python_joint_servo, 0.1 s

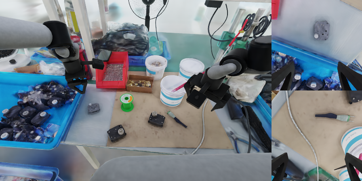R joints -77 75 -83 -127 -15 2 -69, 376 -185 161, 3 -2 -100, 73 69 0, 89. L joints -87 55 -90 -93 26 41 -56, 475 283 156, 1 0 -100, -94 -33 0, 66. Torso joints 552. Base. Camera 63 59 546, 70 -1 -72, -2 -100 -1
right.servo_j([-1.341, 1.311, -1.440, -2.225, -0.263, 0.034, -1.203])
right.gripper.move(0.089)
left.servo_j([-1.518, 0.966, -1.567, -1.616, 0.462, 0.712, -0.982])
left.gripper.move(0.066)
torso.move(0.552)
base.move(0.000, 0.000, 0.000)

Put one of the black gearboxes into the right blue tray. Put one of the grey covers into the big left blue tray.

right.servo_j([-1.322, 1.224, -1.455, -2.229, -0.326, 0.077, -1.201])
left.servo_j([-1.488, 0.955, -1.567, -1.616, 0.468, 0.712, -0.952])
left.gripper.move(0.068)
